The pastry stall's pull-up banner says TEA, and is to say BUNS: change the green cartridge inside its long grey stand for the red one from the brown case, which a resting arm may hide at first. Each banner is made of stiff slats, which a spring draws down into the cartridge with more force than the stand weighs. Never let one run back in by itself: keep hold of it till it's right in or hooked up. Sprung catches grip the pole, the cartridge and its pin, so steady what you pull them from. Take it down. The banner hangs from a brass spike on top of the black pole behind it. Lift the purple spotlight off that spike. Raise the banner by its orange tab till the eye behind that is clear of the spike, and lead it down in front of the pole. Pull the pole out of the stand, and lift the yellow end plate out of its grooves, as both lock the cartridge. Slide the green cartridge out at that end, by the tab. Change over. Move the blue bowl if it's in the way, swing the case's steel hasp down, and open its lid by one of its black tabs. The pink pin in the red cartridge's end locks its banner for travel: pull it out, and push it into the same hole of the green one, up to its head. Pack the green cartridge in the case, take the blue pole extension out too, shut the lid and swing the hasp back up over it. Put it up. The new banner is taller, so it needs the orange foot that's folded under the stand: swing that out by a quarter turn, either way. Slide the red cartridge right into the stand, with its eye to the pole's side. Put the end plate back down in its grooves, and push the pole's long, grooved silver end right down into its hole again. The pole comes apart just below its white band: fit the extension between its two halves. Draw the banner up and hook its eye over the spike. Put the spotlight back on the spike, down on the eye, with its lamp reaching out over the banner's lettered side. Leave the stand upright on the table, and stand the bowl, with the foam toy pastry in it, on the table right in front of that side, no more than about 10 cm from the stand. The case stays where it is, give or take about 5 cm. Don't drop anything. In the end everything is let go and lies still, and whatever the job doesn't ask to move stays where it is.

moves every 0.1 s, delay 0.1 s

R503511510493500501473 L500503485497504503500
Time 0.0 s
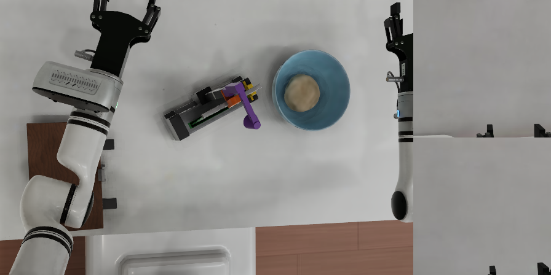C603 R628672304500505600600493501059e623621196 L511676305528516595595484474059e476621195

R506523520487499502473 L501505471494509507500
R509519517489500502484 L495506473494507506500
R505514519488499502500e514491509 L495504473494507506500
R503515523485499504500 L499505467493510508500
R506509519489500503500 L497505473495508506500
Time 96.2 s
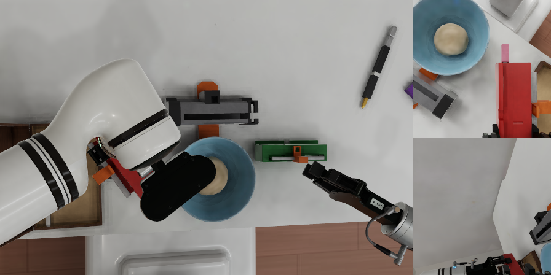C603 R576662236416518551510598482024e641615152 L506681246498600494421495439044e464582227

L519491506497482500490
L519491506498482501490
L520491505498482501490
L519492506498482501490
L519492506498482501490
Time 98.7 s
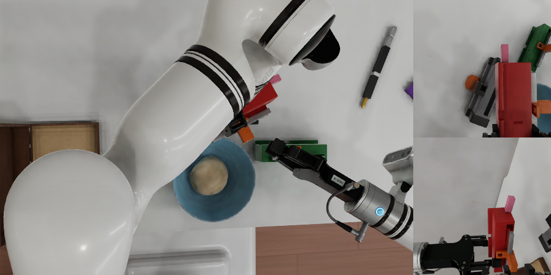C603 R562665245416518551510598482024e635620158 L541665258508598482544480412044e497577235

L504498500
L502499500
hold
hold
hold
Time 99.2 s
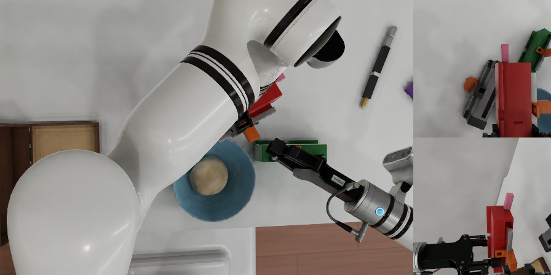C603 R562665245416518551510598482024e635620159 L543665257509598482546480413044e497577235

hold
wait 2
R493501504
R487503507
R486502507
R491502505
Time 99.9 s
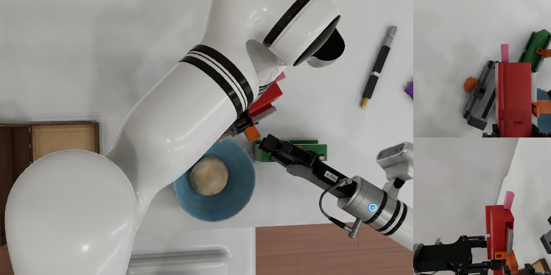C603 R559666247416518551510598482024e634621160 L543665258510598482546480413044e497577235

R493501505
R494501504
R493501504
R493502504
R493501504
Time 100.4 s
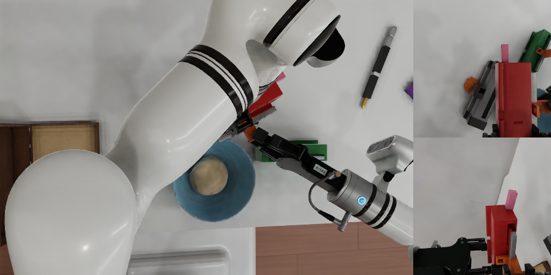C603 R555666249416518551510598481024e632622162 L543665258510598482546480413044e497577235

R494501503
R496500502e504499504
R499500501501501500477e506498503
R502500500501501500477
R502501500500500500488
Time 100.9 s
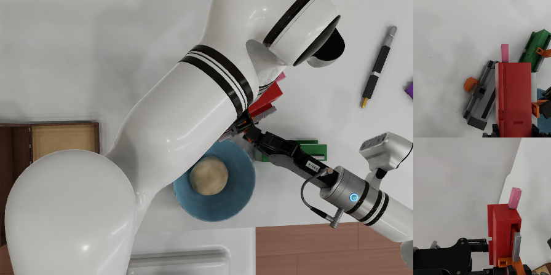C603 R553667250416517551510598482012e632623164 L543665258510598482546480413044e497577235

R502500500500500500490
R502500500500500500490
R501500500500500500490
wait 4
L499500501500500501516
L499500501500500501516
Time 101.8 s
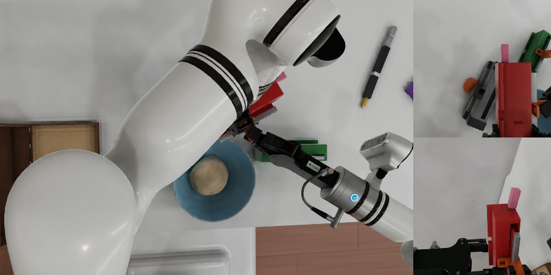C603 R553667250416517551509598482011e632622164 L543665257510598482546480414045e497577235

L499500500500500500514
hold
hold
hold
hold
